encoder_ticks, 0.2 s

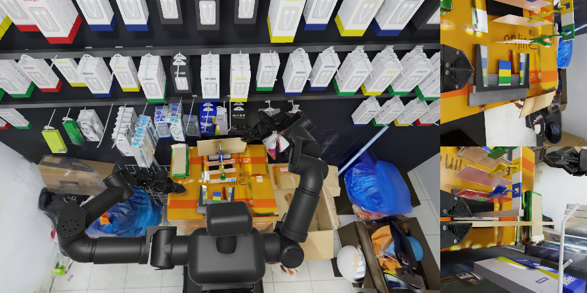R joints 50 -161 -3 -71 -116 -32 71, 558 -109 209, -7 76 -64, 100 10 0, 8. L joints -7 110 -26 -127 56 -7 -51, 296 205 131, -4 -76 -65, -100 6 0, 0. Camera -81 25 1275, 48 -1 -88, -1 -100 0
2622,215,2009,1243,726,1688,2859,8,1972,3300,1755,608,2689,1964,1469,0

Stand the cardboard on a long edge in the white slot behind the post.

2618,229,1974,1235,759,1710,2841,0,1972,3300,1755,608,2689,1964,1469,0
